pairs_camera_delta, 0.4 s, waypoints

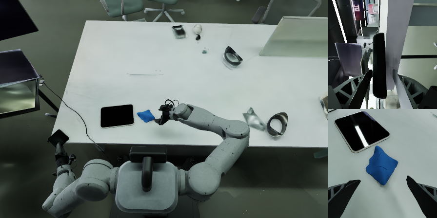R -45 38 1284, -63 6 77, 45 -79 42, 82. L -682 233 1274, -41 -78 47, 1 51 86, 38. Camera 1252, 1 -47 -88

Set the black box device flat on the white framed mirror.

R: position x=+0 y=+0 z=+0 grip=+1 | L: position x=-1 y=+0 z=-1 rotation rx=+0.1 ry=-0.1 rz=+0.0 grip=-38
